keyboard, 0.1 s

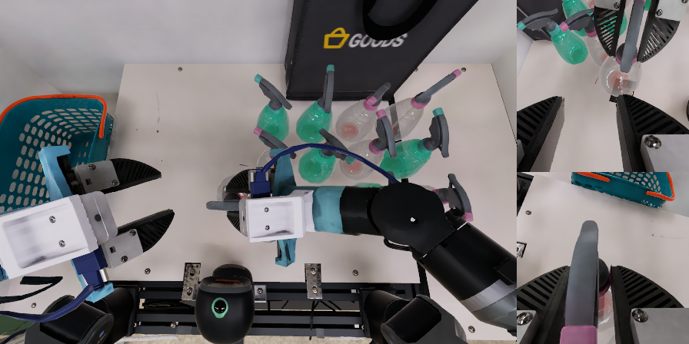R -42 391 61, -79 60 14, -5 -28 96, 31. L -142 316 56, 57 71 41, 27 31 -91, 43. Camera 583, -1 96 28, 100 1 0

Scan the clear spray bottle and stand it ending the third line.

R> d7 r1 s1 k1 e3 x30 L> d1 r1 s2 e1
